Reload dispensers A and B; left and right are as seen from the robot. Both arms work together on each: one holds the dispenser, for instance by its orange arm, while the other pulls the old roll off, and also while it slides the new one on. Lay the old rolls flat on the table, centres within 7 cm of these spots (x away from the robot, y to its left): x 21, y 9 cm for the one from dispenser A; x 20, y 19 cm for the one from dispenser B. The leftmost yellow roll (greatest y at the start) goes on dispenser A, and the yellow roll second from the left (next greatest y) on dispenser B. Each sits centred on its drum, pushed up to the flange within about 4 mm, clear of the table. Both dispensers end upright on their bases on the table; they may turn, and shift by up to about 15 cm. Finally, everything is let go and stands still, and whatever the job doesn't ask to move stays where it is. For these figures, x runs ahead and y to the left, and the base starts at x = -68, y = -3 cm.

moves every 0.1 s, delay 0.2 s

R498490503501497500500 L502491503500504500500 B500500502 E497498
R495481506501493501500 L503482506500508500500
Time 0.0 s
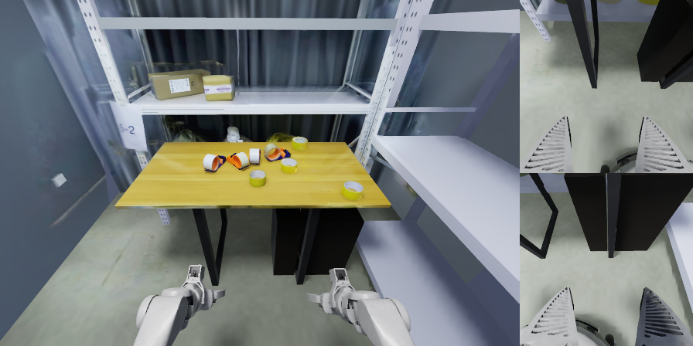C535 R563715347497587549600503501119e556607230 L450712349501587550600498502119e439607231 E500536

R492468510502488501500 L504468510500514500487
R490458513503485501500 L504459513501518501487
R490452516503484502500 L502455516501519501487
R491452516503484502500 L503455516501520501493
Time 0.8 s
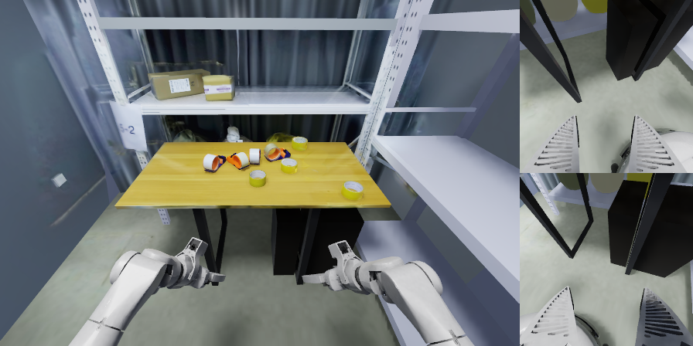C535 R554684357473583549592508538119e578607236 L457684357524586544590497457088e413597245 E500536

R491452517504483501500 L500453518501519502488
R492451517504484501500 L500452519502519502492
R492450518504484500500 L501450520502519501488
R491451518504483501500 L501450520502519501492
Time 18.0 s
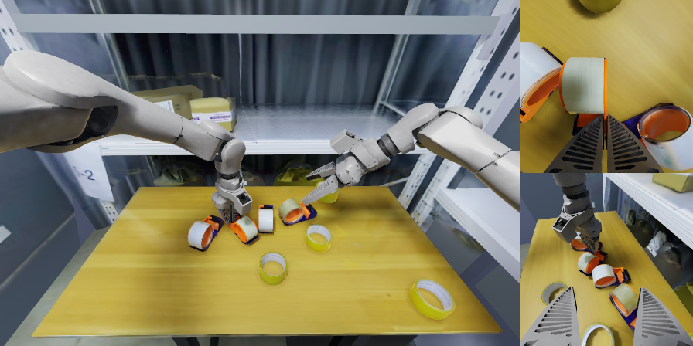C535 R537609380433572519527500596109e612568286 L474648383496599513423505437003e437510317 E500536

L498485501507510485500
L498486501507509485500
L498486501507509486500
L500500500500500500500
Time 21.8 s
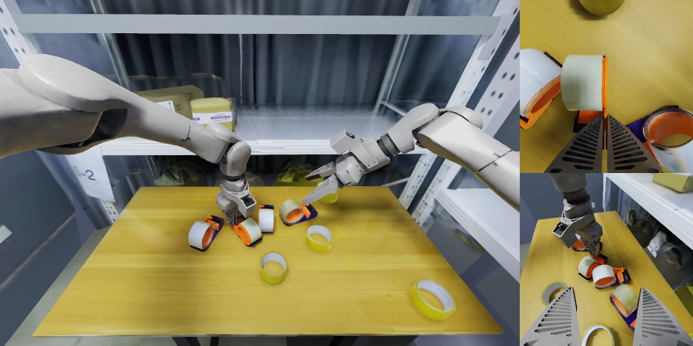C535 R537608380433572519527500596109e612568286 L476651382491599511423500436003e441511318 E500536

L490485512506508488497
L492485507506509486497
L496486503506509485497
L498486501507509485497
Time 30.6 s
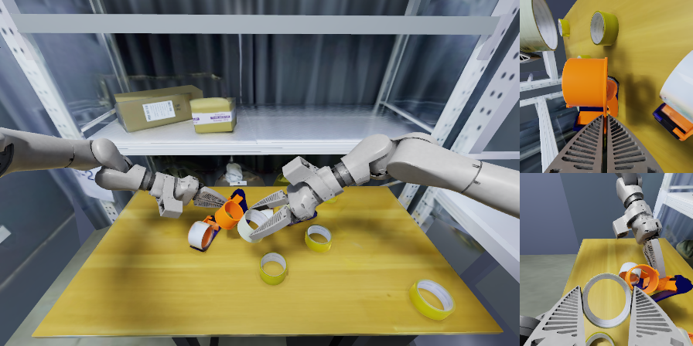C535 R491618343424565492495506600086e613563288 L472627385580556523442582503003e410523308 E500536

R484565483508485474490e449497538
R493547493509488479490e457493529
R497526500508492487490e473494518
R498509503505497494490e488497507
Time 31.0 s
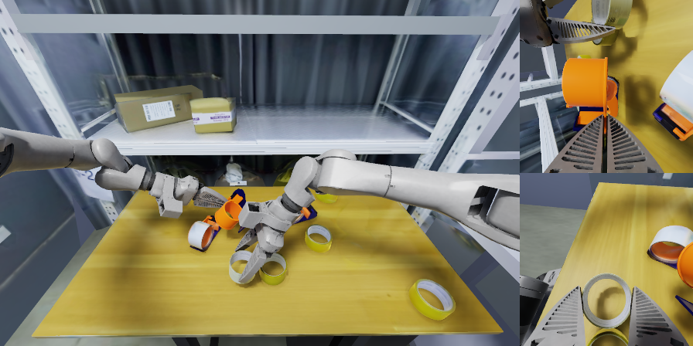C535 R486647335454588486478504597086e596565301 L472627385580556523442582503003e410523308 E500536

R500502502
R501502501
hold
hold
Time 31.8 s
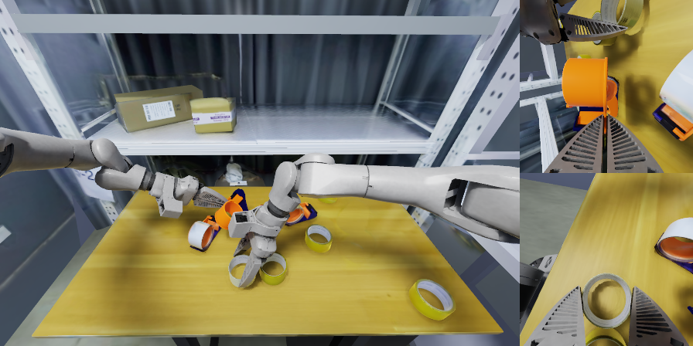C535 R485649336459590489475501597086e591564305 L472627385580556523442582503003e410523308 E500536

hold
R500502500
R500505500
R500509500499499501490
R499511498
R499509497
R499506497
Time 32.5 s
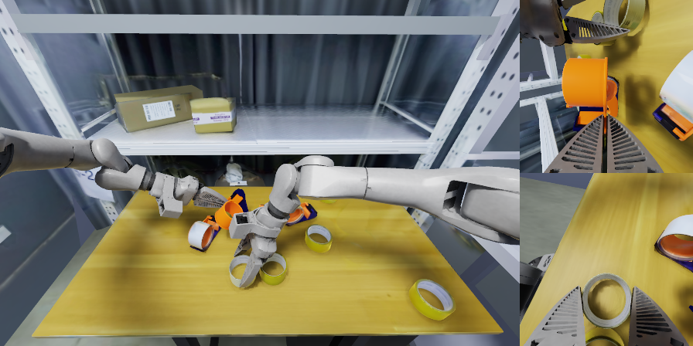C535 R485652337458590489475500597086e591564304 L472627385580556523442582503003e410523308 E500536

R499503498500500500515
R500502498500500500515
R500501498500500500514
hold
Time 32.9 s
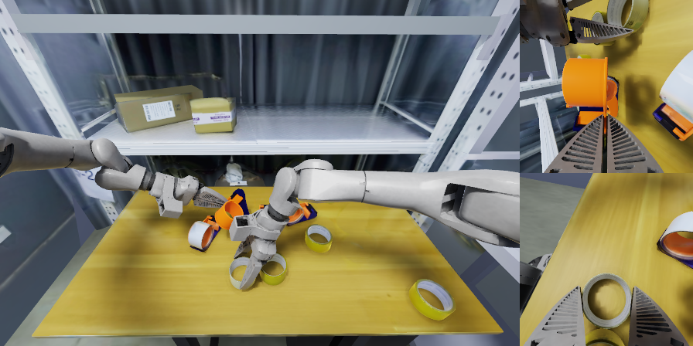C535 R485654336458590489475500597097e591565304 L472627385580556523442582503003e410523308 E500536

hold
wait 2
R500489500
R500476500
R499465501500500500507
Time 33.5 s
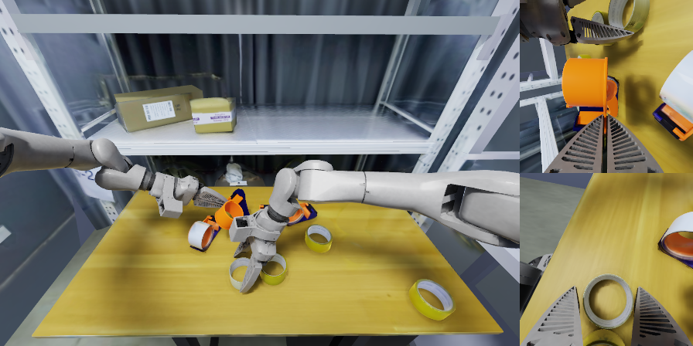C535 R486653335459590488475501597099e591564304 L472627385580556523442582503003e410523308 E500536

R499462501500500500507
R499475501
R499490501
R499496499
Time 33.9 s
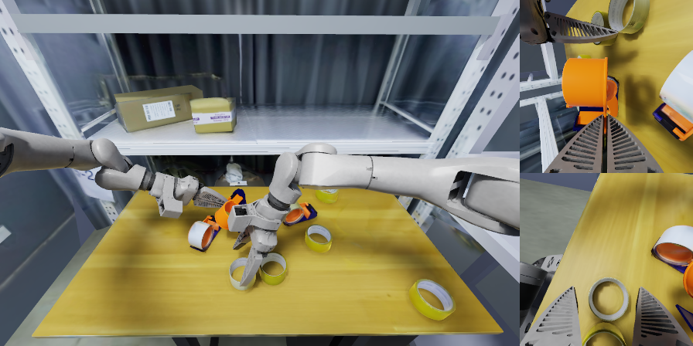C535 R485642336459591489475500597105e592560306 L472627385580556523442582503003e410523308 E500536

R499496499
R499497499
R499497499
R499497499
R499498500
hold
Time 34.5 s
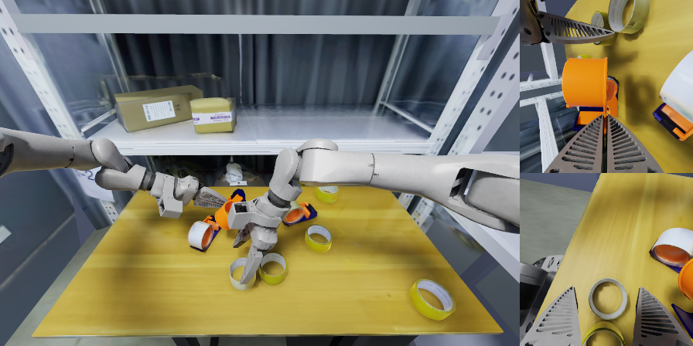C535 R485641336459590489475501597105e592559306 L472627385580556523442582503003e410523308 E500536

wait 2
R507502502e506495499
R526507506500498499500e519483498
R548511512e534471494
R556505518e541463489
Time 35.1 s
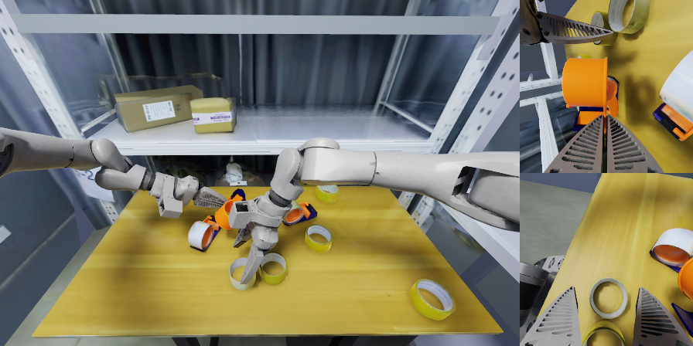C535 R489643335460590487473502596105e596556305 L472627385580556523442582503003e410523308 E500536

R551498519502503501500e538465487
R533494516502503502500e526475489
R514494510e511489494
R504498504
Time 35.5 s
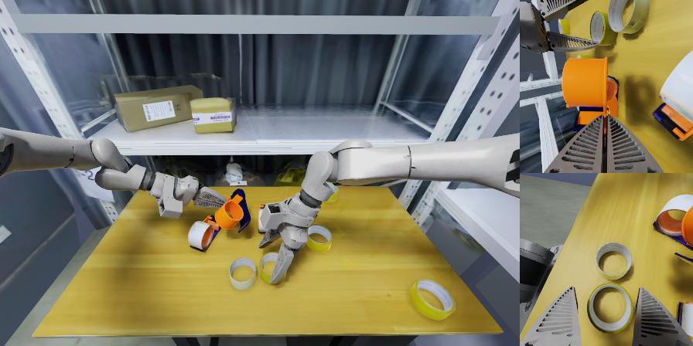C535 R508645340459590488474502597105e607546302 L472627385580556523442582503003e410523308 E500536

hold
hold
hold
hold
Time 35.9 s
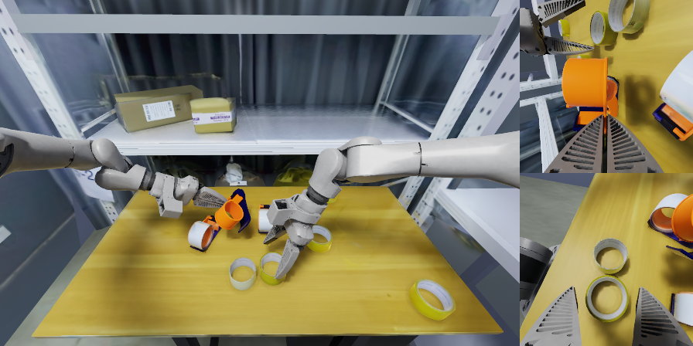C535 R509644341458590488475501597105e609544301 L472627385580556523442582503003e410523308 E500536

R500503499
R500505500
R501510500
R501513500
R501514499
R501515499
R501515499
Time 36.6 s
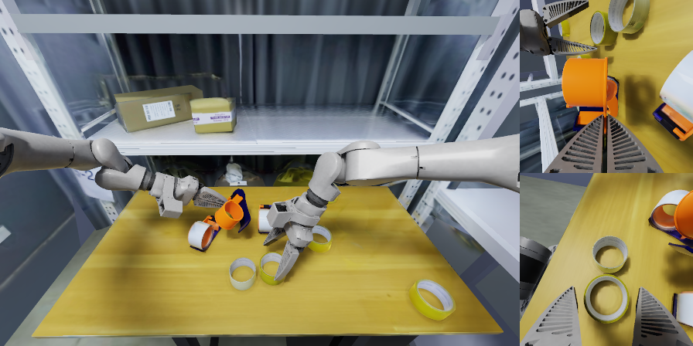C535 R509647341458590489475501597105e609546301 L472627385580556523442582503003e410523308 E500536

R501515499
R501514499
R500514499
R500511499
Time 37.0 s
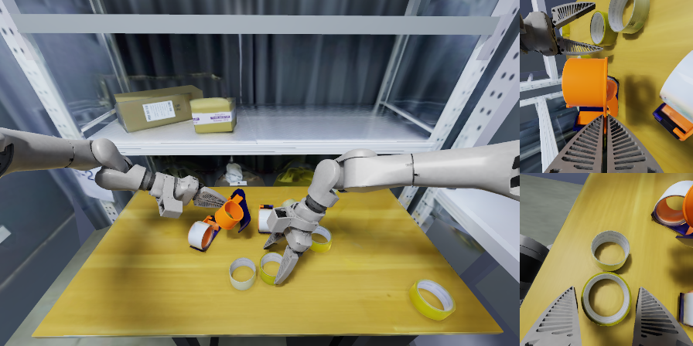C535 R509652341458590488475501597105e608548301 L472627385580556523442582503003e410523308 E500536

R501508499
R501505499500500499460
R501504499500500499460
R501503499500500499467
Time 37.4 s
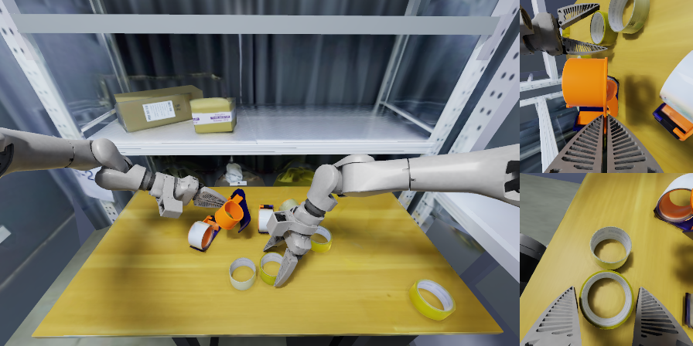C535 R509655341458590488475501597094e608549301 L472627385580556523442582503003e410523308 E500536

R502503500500500499467
R502503500500500499467
R502496500
R502488500
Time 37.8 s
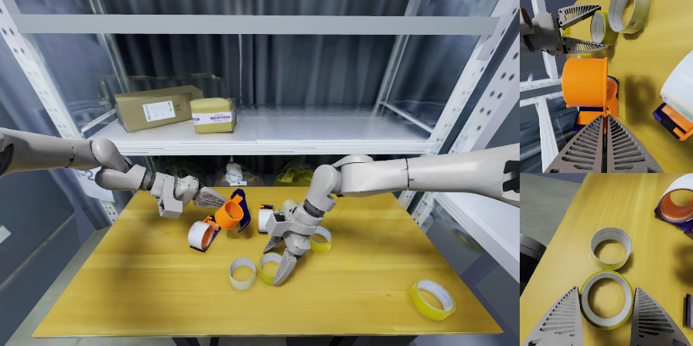C535 R509655341458590488474501597094e608549301 L472627385580556523442582503003e410523308 E500536

R501470500
R500454501
R497451506502502503490
R495454509502503505490
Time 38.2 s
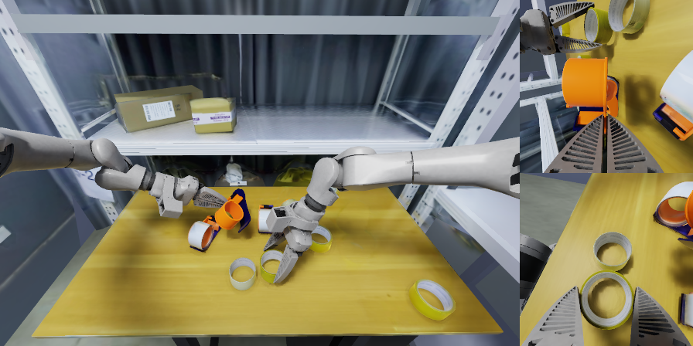C535 R509645340459590488474502597094e609545301 L472627385580556523442582503003e410523308 E500536

R491462514502505510490
R487468518503506513490
R485473519504507515490
R484475518503508516490
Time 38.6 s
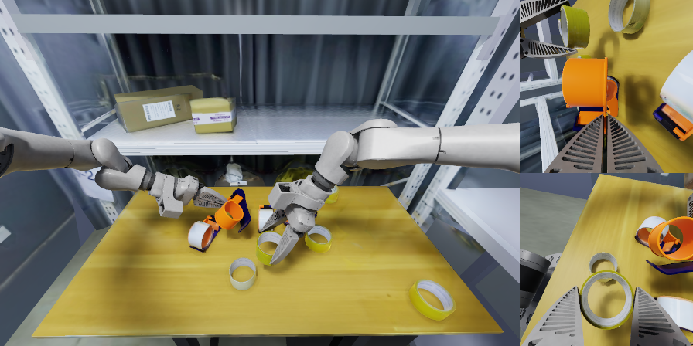C535 R505628346447585494480495598094e614541298 L472627385580556523442582503003e410523308 E500536

R484476518502508517490
R484476518503507516490
R484476519503508516490
R484475519503508517490
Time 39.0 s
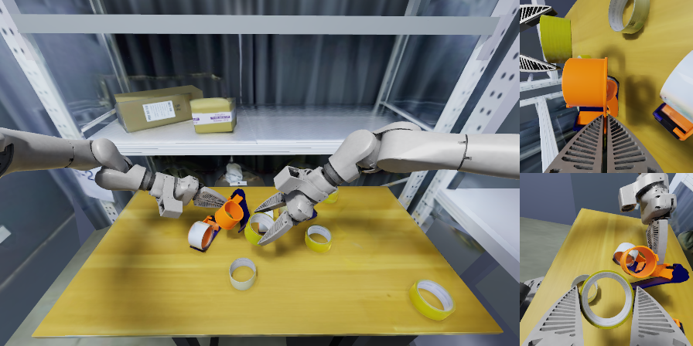C535 R498617354429571504493486599094e619544291 L472627385580556523442582503003e410523308 E500536

R484476518503507516490
R484476519503507516490
R487481515502506513490
R492487510501504509490
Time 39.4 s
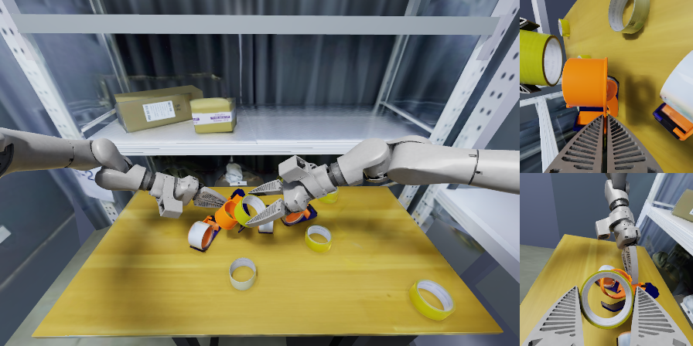C535 R490606362416552516507481598094e622548287 L472627385580556523442582503003e410523308 E500536

R496494505500502505490
R499498502
hold
hold
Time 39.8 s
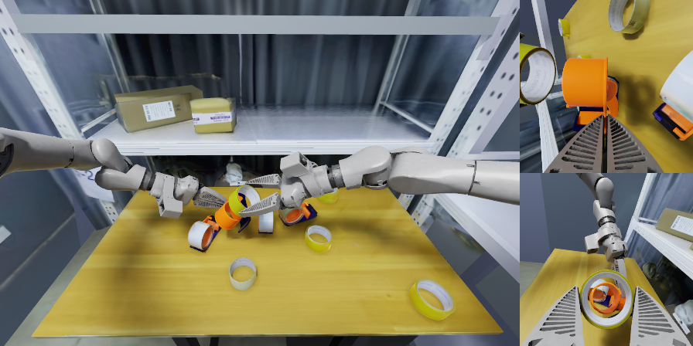C535 R489603364413545519511481597094e622551285 L472627385580556523442582503003e410523308 E500536

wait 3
R498504500
R495508500500500501490
R494511499
R494512499500499501490
R495514498500499502490
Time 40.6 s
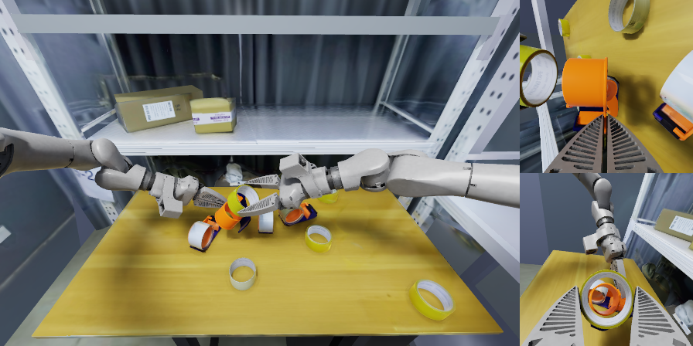C535 R487604365412543520513481597094e621552286 L472627385580556523442582503003e410523308 E500536

R495515498
R495515497499499501490
R494513497
R496510497
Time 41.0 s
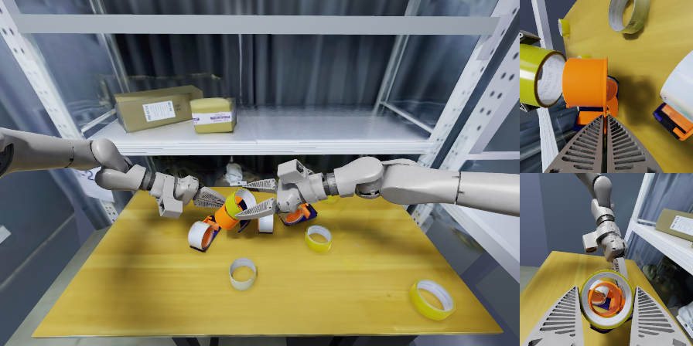C535 R485608366411540519513482597094e619555286 L472627385580556523442582503003e410523308 E500536

R496509498
R496510498
R496509498
R498506500
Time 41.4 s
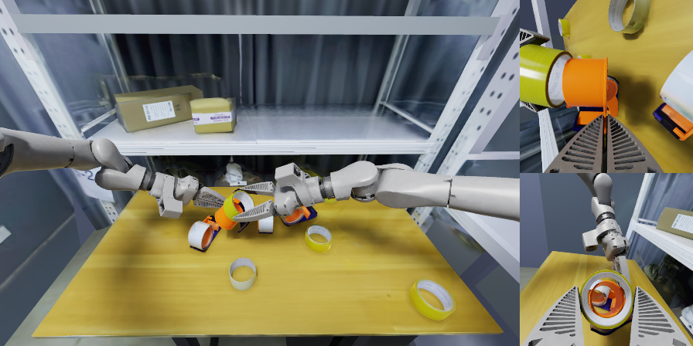C535 R483611366410540519513482598094e618556287 L472627385580556523442582503003e410523308 E500536

R498504502
R499503501
R498503500
R498502502
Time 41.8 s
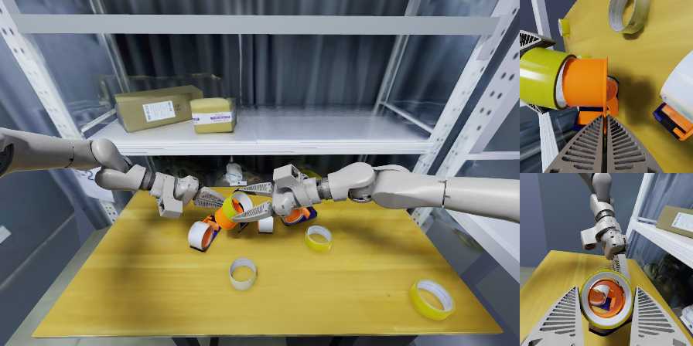C535 R483612367411540519513482598094e617557288 L472627385580556523442582503003e410523308 E500536

R498501502
R498502502498498499490
R498503502497497499490
R497501502497497499490
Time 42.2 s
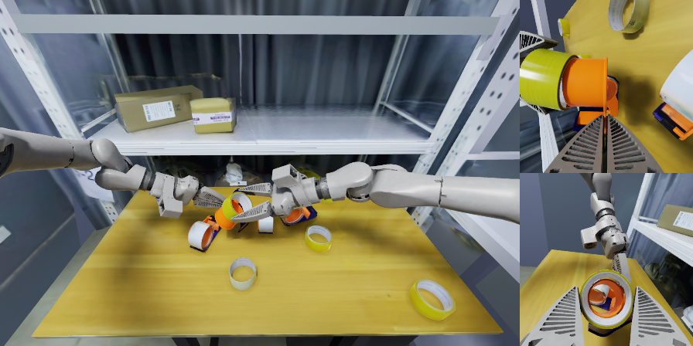C535 R482613368410541517511484598094e615557290 L472627385580556523442582503003e410523308 E500536

R497501501497497499490
R498501501497498499490
R498501501498498499490
R498501500498498499490
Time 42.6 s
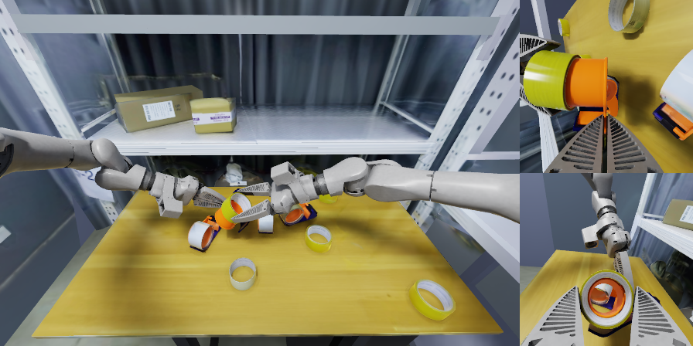C535 R482614368410543512508488599094e613558293 L472627385580556523442582503003e410523308 E500536

R498501501497498499490
R498501501497498499490
R498501501498498499490
hold
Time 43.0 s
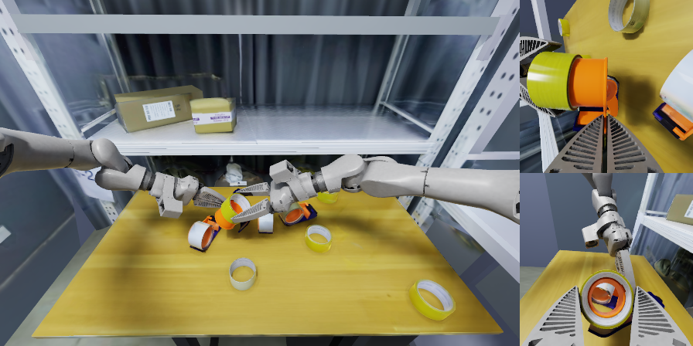C535 R481615368410544508505492600094e611558295 L472627385580556523442582503003e410523308 E500536

R498501500499499499490
R498501500498498499490
R498501500497498499490
R498501501498498499490
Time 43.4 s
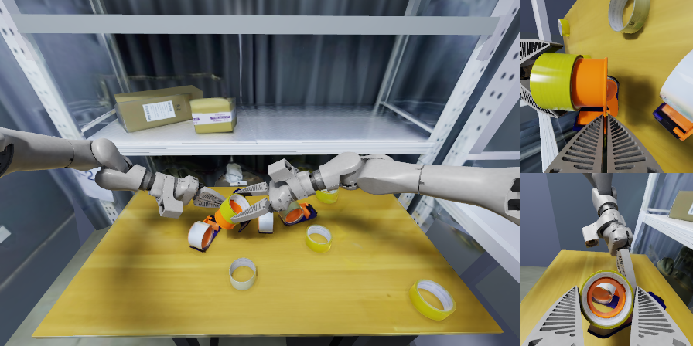C535 R480615368411545505503494600094e609558296 L472627385580556523442582503003e410523308 E500536

R498501500498498499490
hold
hold
hold
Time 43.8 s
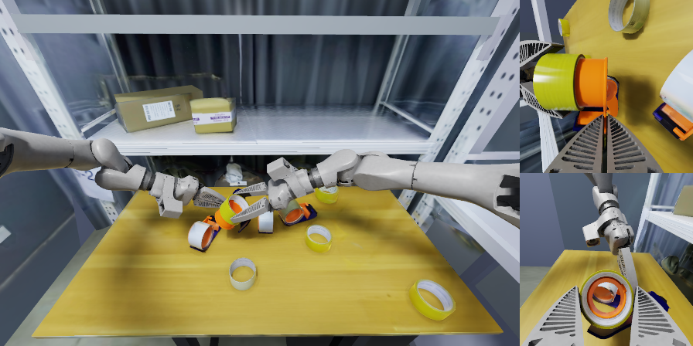C535 R480616369411546503501497600094e607558298 L472627385580556523442582503003e410523308 E500536

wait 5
R497504500
R495508500
R494510499
R493512499
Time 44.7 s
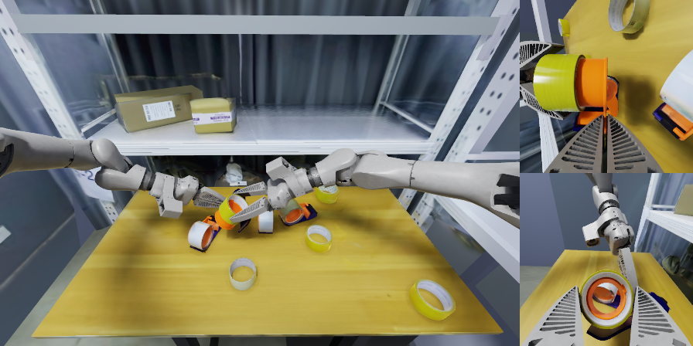C535 R479616369411546502501497600094e606558299 L472627385580556523442582503003e410523308 E500536

R493513499
R493513499
R494513499
R494513498
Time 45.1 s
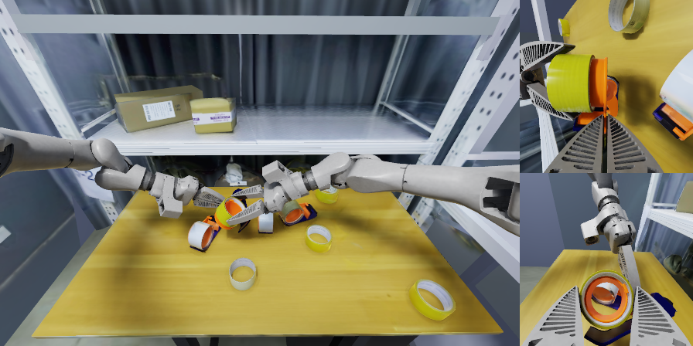C535 R476620369411545502501497600094e603560299 L472627385580556523442582503003e410523308 E500536

R496510498500500499514
R499507498500500499513
R501505499500500500512
R501505499
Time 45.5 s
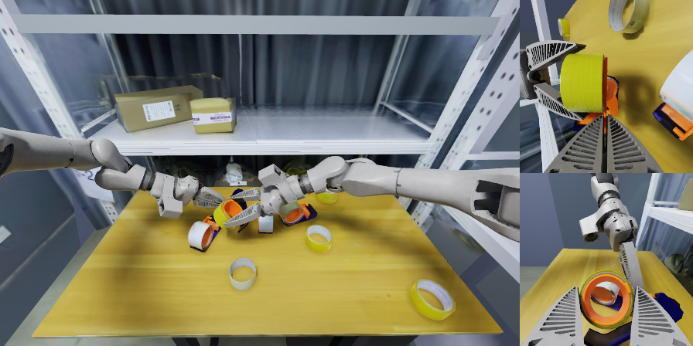C535 R474622369411545502501497600103e602561300 L472627385580556523442582503003e410523308 E500536

R501505498
R500504497
R501503498
R504498498
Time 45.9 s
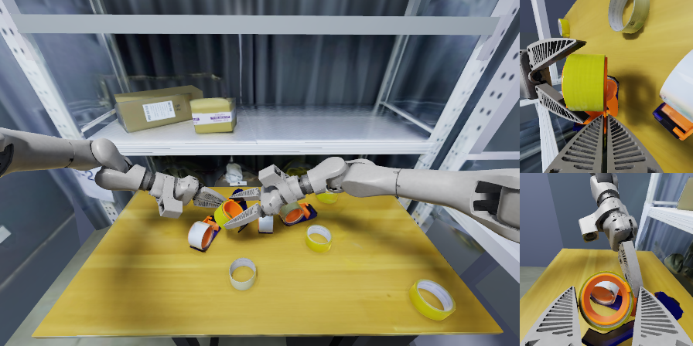C535 R474622369411545502501497600104e602561300 L472627385580556523442582503003e410523308 E500536

R507492499
R510489500
R511488502
R512489503
